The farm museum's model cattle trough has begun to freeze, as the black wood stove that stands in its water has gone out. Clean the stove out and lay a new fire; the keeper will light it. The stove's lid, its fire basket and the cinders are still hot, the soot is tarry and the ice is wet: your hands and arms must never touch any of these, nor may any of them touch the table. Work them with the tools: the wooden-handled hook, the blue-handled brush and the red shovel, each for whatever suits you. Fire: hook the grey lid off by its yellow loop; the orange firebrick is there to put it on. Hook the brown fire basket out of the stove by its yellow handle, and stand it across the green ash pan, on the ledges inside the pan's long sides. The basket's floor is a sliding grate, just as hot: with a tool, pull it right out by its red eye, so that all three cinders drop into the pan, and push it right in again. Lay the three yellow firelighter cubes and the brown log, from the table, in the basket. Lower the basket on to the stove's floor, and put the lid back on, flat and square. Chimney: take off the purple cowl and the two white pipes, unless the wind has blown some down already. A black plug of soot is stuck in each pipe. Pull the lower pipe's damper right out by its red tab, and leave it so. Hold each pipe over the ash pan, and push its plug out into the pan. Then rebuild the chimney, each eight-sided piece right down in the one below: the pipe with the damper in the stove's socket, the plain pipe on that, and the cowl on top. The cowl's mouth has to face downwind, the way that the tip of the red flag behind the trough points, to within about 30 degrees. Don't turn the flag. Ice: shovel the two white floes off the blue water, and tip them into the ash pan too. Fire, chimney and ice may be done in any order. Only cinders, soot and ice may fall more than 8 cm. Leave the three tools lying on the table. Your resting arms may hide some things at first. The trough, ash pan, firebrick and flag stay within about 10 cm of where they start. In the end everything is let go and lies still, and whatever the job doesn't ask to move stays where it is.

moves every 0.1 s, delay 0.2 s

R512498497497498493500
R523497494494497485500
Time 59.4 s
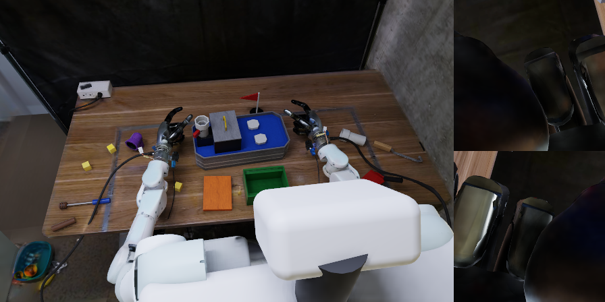C554 R559728467421467552463459417094e616702326 L462721452580479556458547578094e441703306

R534493493494497482461
R532493491494496482461
R531496491494496482487
R531496492494496482500
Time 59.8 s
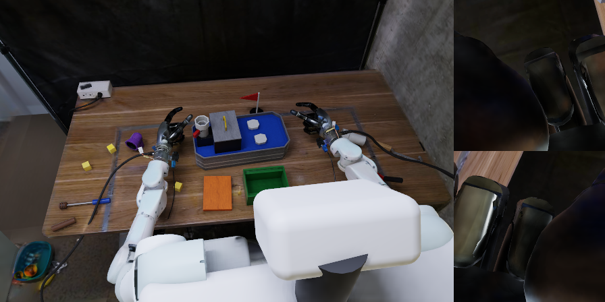C554 R570727464413494549457460419053e629694325 L462721452580479556458547578094e441703306

R531497492494496482500
R531497492494496482500
R530498492493496482500
R530499493493496481500
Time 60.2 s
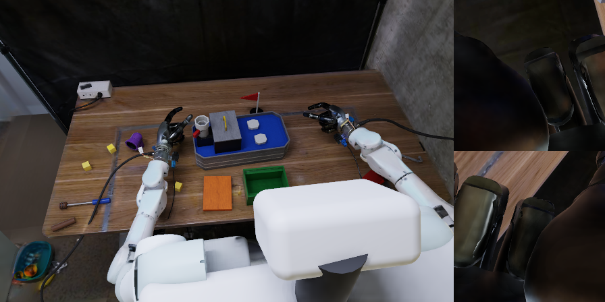C554 R581727461412517545452463420053e640685325 L462721452580479556458547578094e441703306

R530498494494496481500
R529498494494496482500
R528500493494496482500
R528500493494496482500
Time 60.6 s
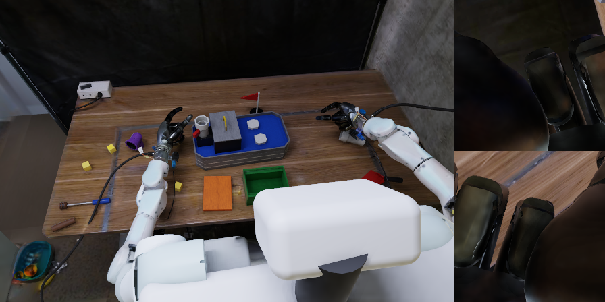C554 R593728458418544537447468421053e647673327 L462721452580479556458547578094e441703306

R528501494494495482500
R528501494493495482500
R528502494493496482500
R527501495494496483500e499492509
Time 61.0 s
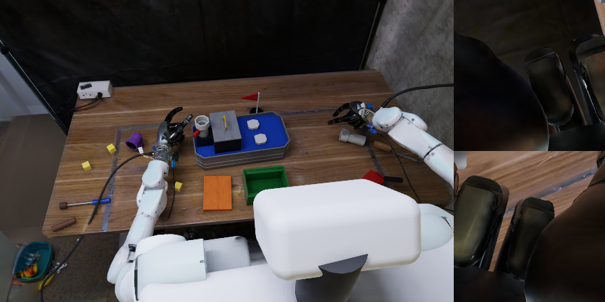C554 R606731454432569525445474421053e650663331 L462721452580479556458547578094e441703306

R526502495494496483500e498496509
R525504494494497483500
R523505493493496483500
R524505494493496483500
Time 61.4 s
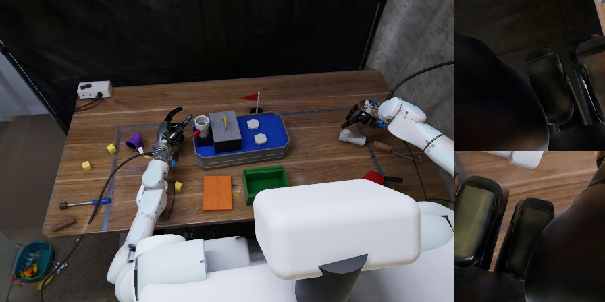C554 R617733451449585516443481420053e650660334 L462721452580479556458547578094e441703306

R525505495494496483500
R526507494494496483500
R526508493493496483500
R525509493493497483500
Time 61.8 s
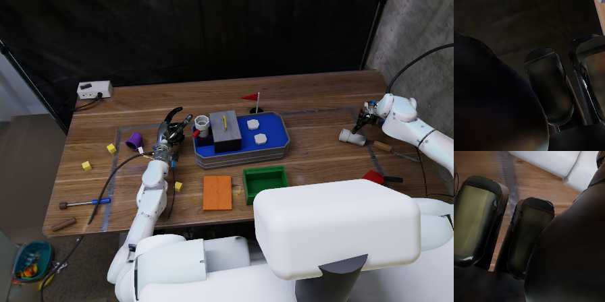C554 R630736448475597503444488418053e648659339 L462721452580479556458547578094e441703306

R523511494493497484500e493508509
R522512493493496484500e492510508
R522514492493496484500
R522516491492496483500
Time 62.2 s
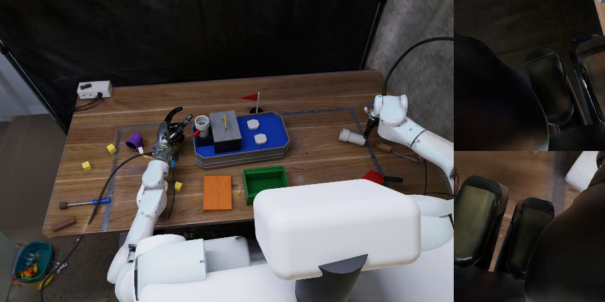C554 R641739445500600493446494416053e646660342 L462721452580479556458547578094e441703306

R512510495495498490500
R509509496496498492500
R514508496496497490500
R513511494495498490500
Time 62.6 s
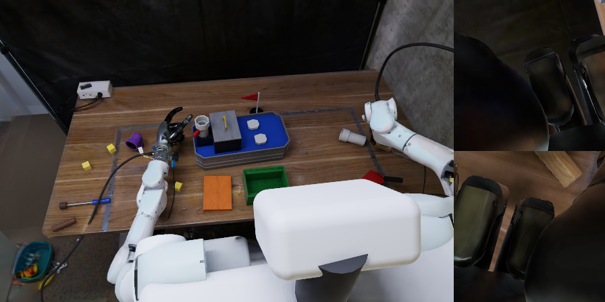C554 R647743443515598487448497415053e644662344 L462721452580479556458547578094e441703306

R506508496497499494500
R504506498498499495500
R506505498498498494500
R506507497497498495500
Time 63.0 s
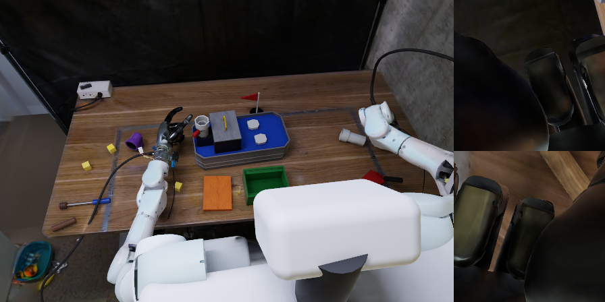C554 R651746442527595483450499414053e642664346 L462721452580479556458547578094e441703306

R505506497497499496500
R505505498498499496500
R505505499498499496500
R505505498498499496500
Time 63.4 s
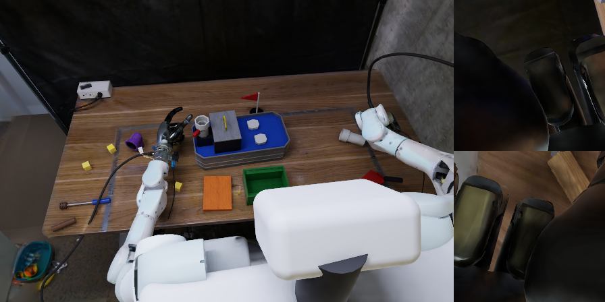C554 R654748441534592481451500413053e641665347 L462721452580479556458547578094e441703306

R503503498499500497500
R500502499
hold
hold
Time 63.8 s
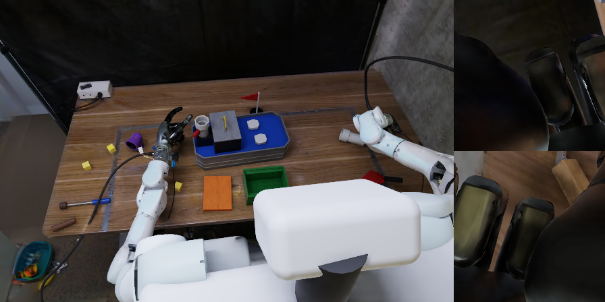C554 R655749440537591480451500413053e640666347 L462721452580479556458547578094e441703306

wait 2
R502507505
R503512510
R502513510
R500510508
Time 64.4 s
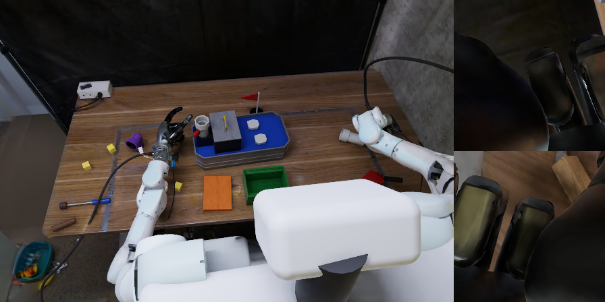C554 R656751442537591480451501413053e638667348 L462721452580479556458547578094e441703306

R501509503500499500486
R502509500500499500486
R503509498
R503510497
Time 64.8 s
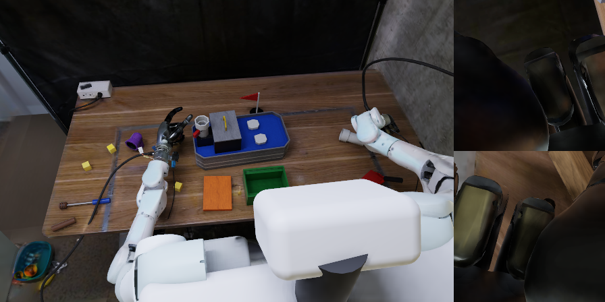C554 R657754445537591481452501412041e636669350 L462721452580479556458547578094e441703306

R502509497
R502508497
R500506498499500500481
R499505499499500500481
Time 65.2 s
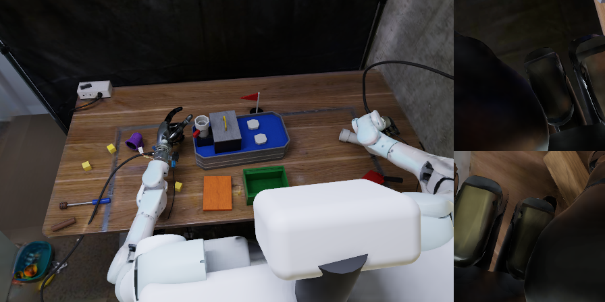C554 R658757444537591480452501412041e636670350 L462721452580479556458547578094e441703306

R499504499499500501474
R500502500500500501480
R500501500500500500488
R500501499500500500488
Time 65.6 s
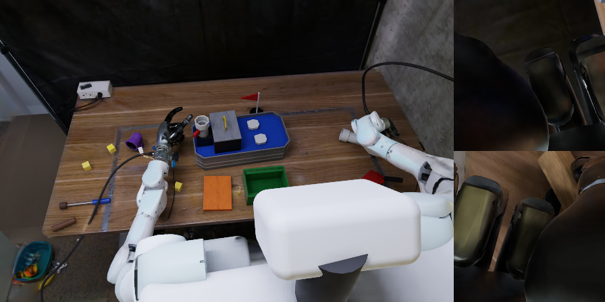C554 R658758444537591480452500412015e636670349 L462721452580479556458547578094e441703306

R500501499500500500488
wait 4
R484484499501497507490
R468468498502495514490
R463454501503495515490
R463451501504495514490
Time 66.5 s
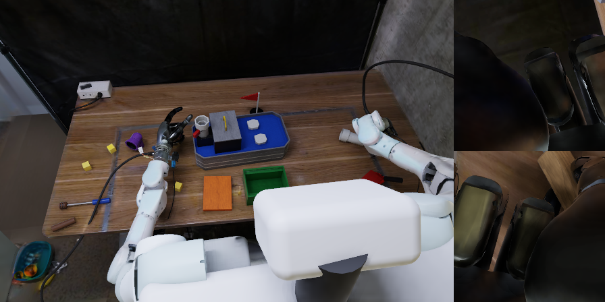C554 R651754443528594481455496411015e639667347 L462721452580479556458547578094e441703306

R460452501504494515490
R460453500504494515490
R461453501504495515490
R460454502504495515490
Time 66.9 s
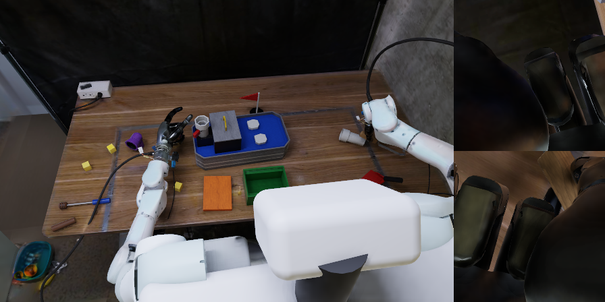C554 R631734441505599486465489407015e648656341 L462721452580479556458547578094e441703306

R459455502504495515490
R458455502504495514490
R457455503504494514490e503495494
R455456503505494515490e502498495
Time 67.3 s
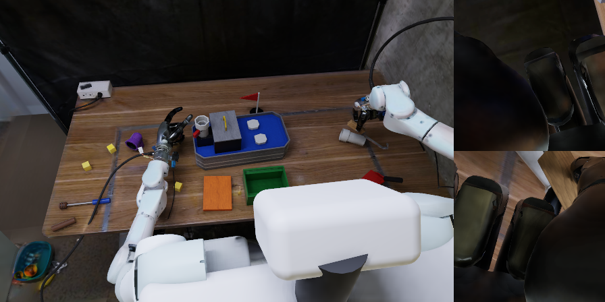C554 R613718441484598489474485404015e651650338 L462721452580479556458547578094e441703306

R454461501504495516490
R453463499503494516490
R457464501503495515490
R461467502504495514490e497511502
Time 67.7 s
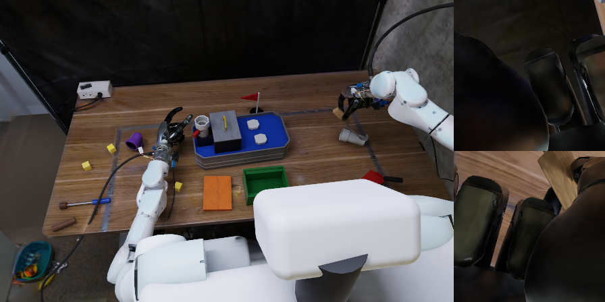C554 R596705440465593490484484403015e651649337 L462721452580479556458547578094e441703306

R465473502503496512490e495517503
R467479500502496511490
R468481499501497510490
R469479501502497509490
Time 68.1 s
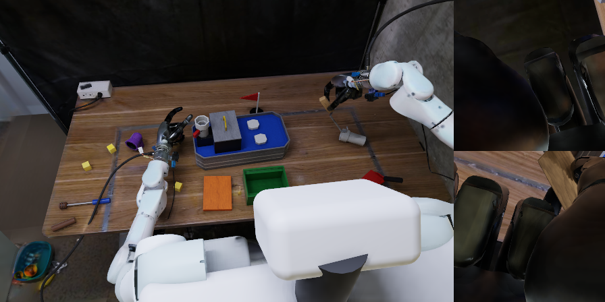C554 R582694440450586491493486401015e650652338 L462721452580479556458547578094e441703306

R467478501502496510490e491519508
R466477501503496511490e490521508
R466479501502497511490
R467481500502497511490
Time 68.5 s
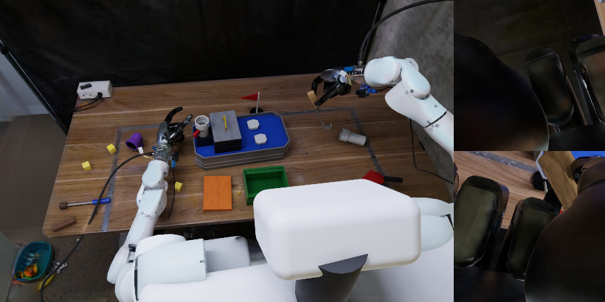C554 R568686440438578490500487401015e647658341 L462721452580479556458547578094e441703306

R466480501502497510490
R466481501502497510490
R464482501502496511490
R465483500502496511490
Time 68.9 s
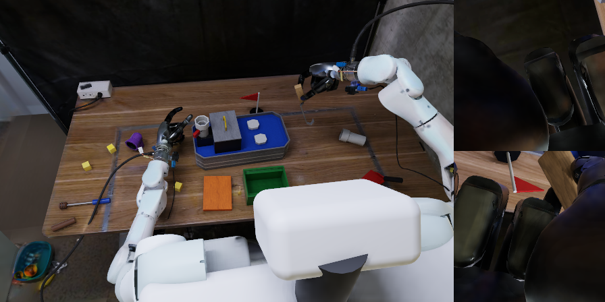C554 R554680440429569488506490401015e643664345 L462721452580479556458547578094e441703306

R465484501502496510490
R464485500502497509490
R463486500502497510490
R463486500502496511490
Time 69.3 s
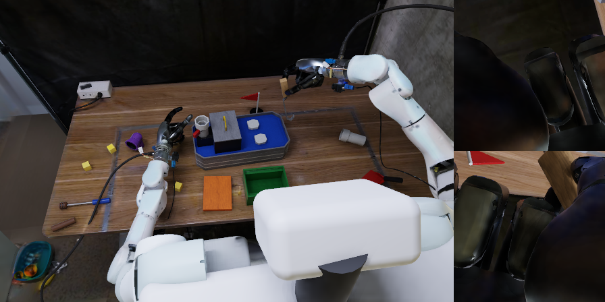C554 R541674440420559487512494401015e637669348 L462721452580479556458547578094e441703306

R463489500501496511490
R464490501501496510490
R463491500502496509490
R462491501502497509490
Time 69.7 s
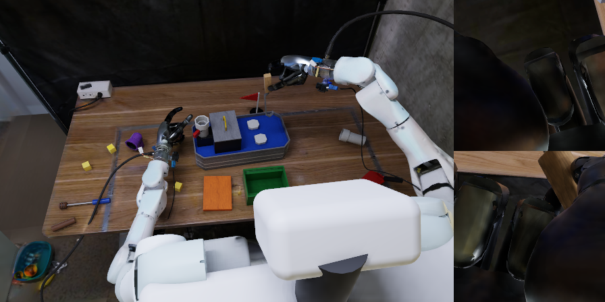C554 R528671440414549484517497401015e631674351 L462721452580479556458547578094e441703306

R462494501501498505490
R462496501
R461496501
R461497501
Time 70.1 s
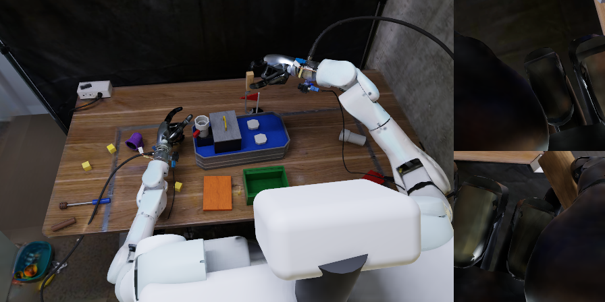C554 R512670440411543482519499402015e622678356 L462721452580479556458547578094e441703306

R476498501
R479500501
R479502504
R476503501
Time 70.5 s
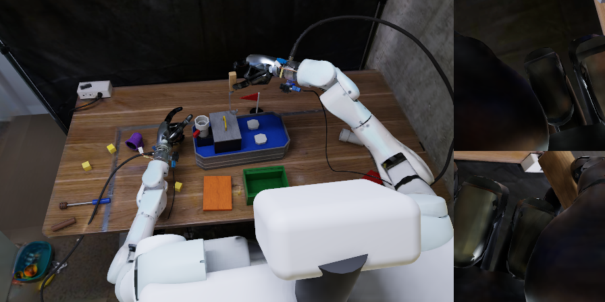C554 R503670441411543482519500402015e616678360 L462721452580479556458547578094e441703306

R486500501
R489500502
R490501503
R489503501
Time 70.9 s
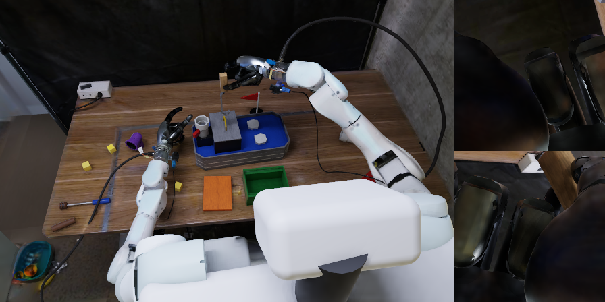C554 R496671441411543482520500402015e612678361 L462721452580479556458547578094e441703306

R491502502
R492501502
R493500502
R492500502
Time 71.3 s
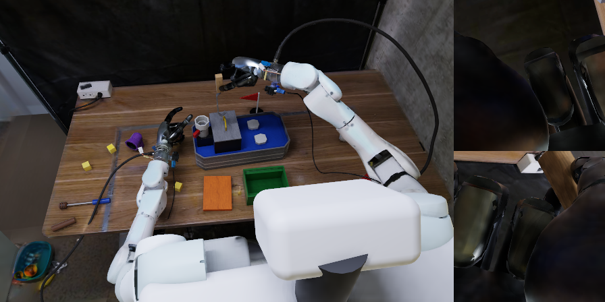C554 R492673441411543482520500402015e609679362 L462721452580479556458547578094e441703306

R493501502
R495500501
R498499501
R500498502
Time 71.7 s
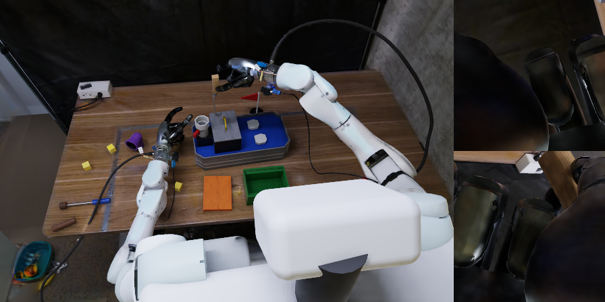C554 R490674441411543482520500402015e608679363 L462721452580479556458547578094e441703306

R500497502
R500497502
R500497502
R500498501
R500498501
R500498501
R500498501
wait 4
R499511501497500501490
R499522501494500501490
R500531500495500500490
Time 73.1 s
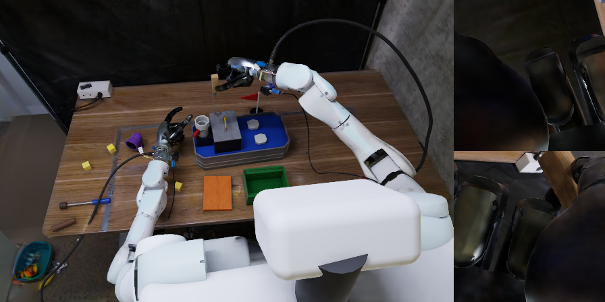C554 R490676442411542481520498402015e607680362 L462721452580479556458547578094e441703306

R500533499
R506523499
R513512500
R517503502
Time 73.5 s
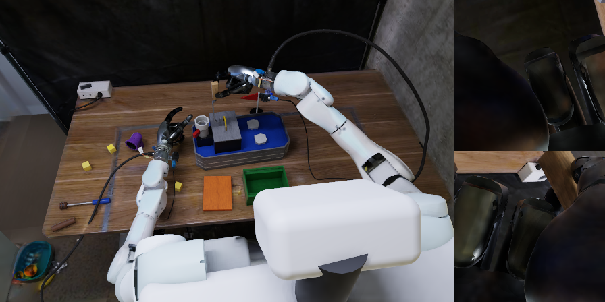C554 R490685442411541480520496402015e608682361 L462721452580479556458547578094e441703306

R518501502
R511494501
R505487500
R501480499
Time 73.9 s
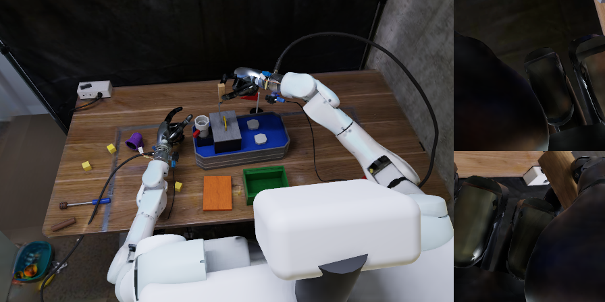C554 R496684443411542480520495402015e610681360 L462721452580479556458547578094e441703306

R500477500
R503475495
R505473490
R510482480
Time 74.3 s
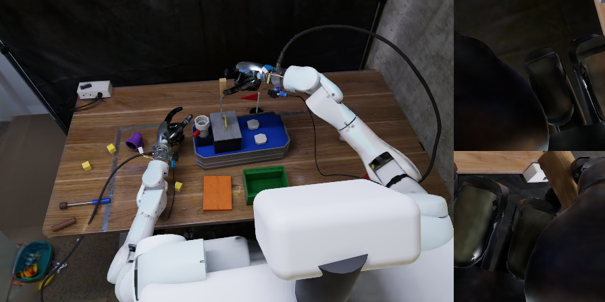C554 R496677443411542480519494402015e612680360 L462721452580479556458547578094e441703306

R514492472
R514500466499501500490
R514501465
R511498464500502500490
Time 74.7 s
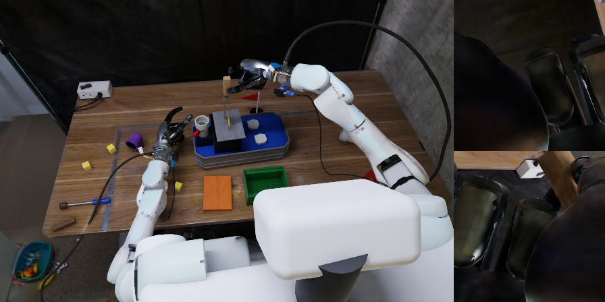C554 R501672433411541481519495402015e616680357 L462721452580479556458547578094e441703306

R510497465500504500490
R506497463500504500490
R504498463500503500490
R500502463500503500490
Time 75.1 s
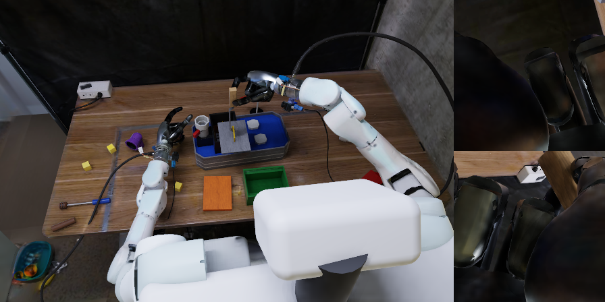C554 R504670420410541485514495401015e621684351 L462721452580479556458547578094e441703306

R497507464500504500490
R491515466500503500490
R487520466499502500490
R486526470499502500490
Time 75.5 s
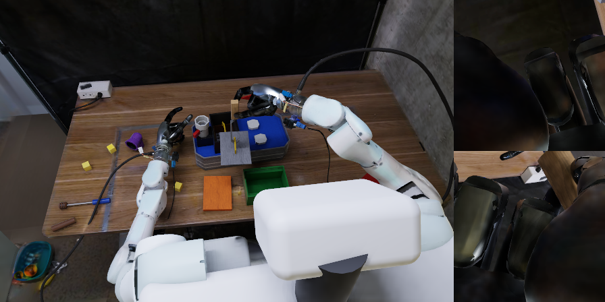C554 R503673406409541492507496400015e621688345 L462721452580479556458547578094e441703306

R485529474499502500490
R485533477
R484534478
R485534481
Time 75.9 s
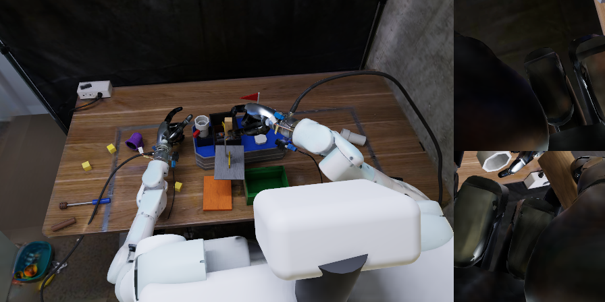C554 R499682399409541495503496400015e620693340 L462721452580479556458547578094e441703306

R486536484
R487536486
R489533487
R493523490
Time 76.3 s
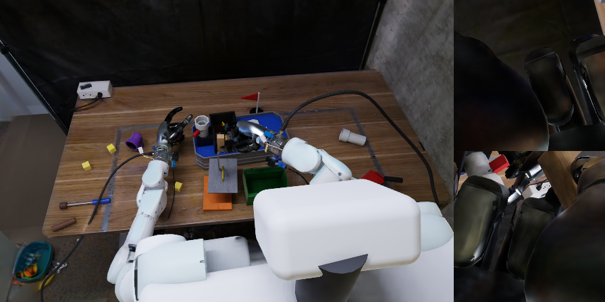C554 R494694394409541495504496400015e619697334 L462721452580479556458547578094e441703306

R495519493
R496517496
R497515495
R499513496
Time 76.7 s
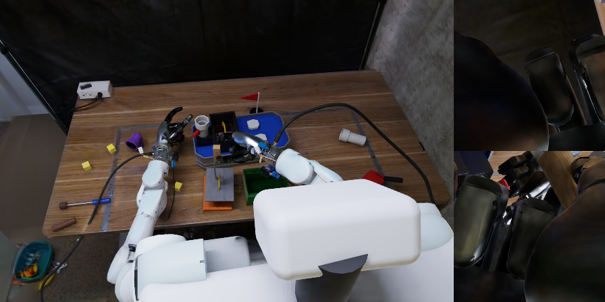C554 R491702392409541494504495400015e619700329 L462721452580479556458547578094e441703306

R500511498
R501511498
R501507499
R500507499
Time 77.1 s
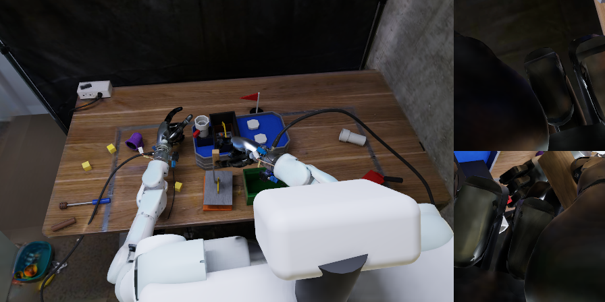C554 R491706391409541494504495400015e619700327 L462721452580479556458547578094e441703306

R500508499
R501510498
R501510498
R500506498
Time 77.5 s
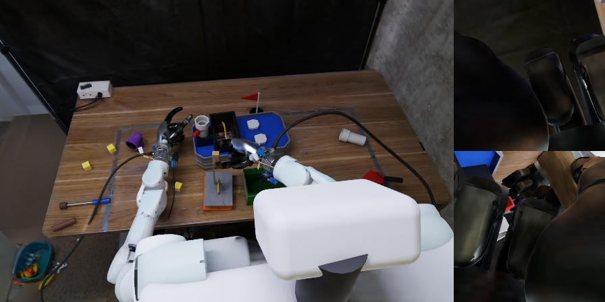C554 R491708391409541494504495400015e620701326 L462721452580479556458547578094e441703306

R500503498
hold
hold
hold
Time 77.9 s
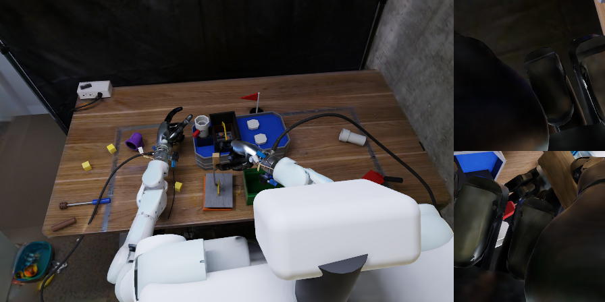C554 R491710391409541495504495400015e620701325 L462721452580479556458547578094e441703306

R500506499500501500490
R500510500
R499514499
R499514499499501500490
R493509499
R486504498
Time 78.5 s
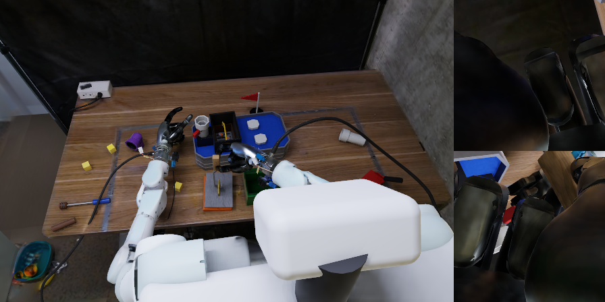C554 R491714391409541496502495400015e619702324 L462721452580479556458547578094e441703306

R482500499
R482499500
R489484500
R495470500
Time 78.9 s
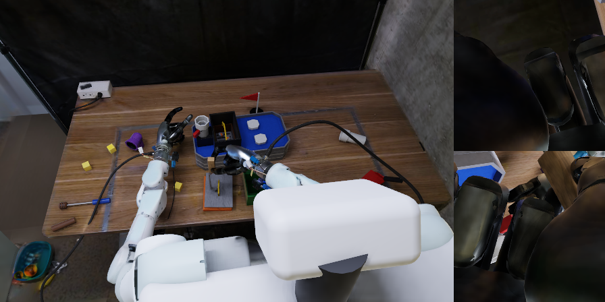C554 R485714391409541496502494400015e615703326 L462721452580479556458547578094e441703306

R501459509
R505459516
R512459531502498499490
R515458541503495497490
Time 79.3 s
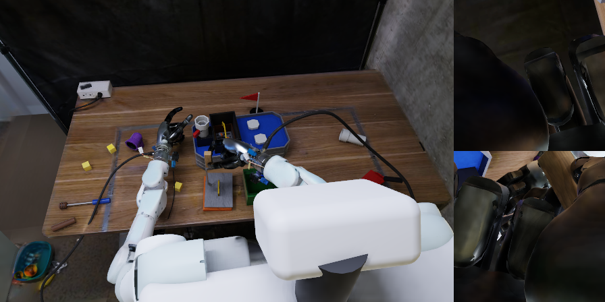C554 R486703393409542495503493400015e613701333 L462721452580479556458547578094e441703306

R517459550503496496490
R516461552503496497490
R511468545502496499490
R509475541502498499490
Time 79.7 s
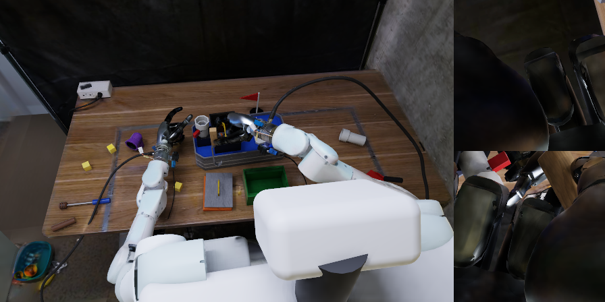C554 R491688409412546487512494401015e614691347 L462721452580479556458547578094e441703306

R505484538500498500490
R503487538
R502493539500498501490
R499496537500497502490
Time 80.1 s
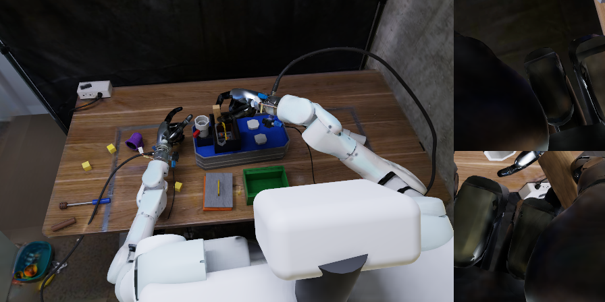C554 R492683424413546484515495401015e614685355 L462721452580479556458547578094e441703306

R499501534499498502490
R498503528499499502490
R497504522500499502490
R498503512
